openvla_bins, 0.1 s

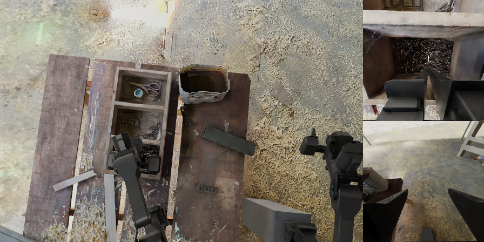R 463 37 1194, 8 -67 74, 99 12 0, 86. L -166 150 1391, 1 6 100, 100 10 -1, 2. Camera 1480, 1 -13 -99

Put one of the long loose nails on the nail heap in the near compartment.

128 128 128 128 128 128 255 128 128 129 128 128 128 0
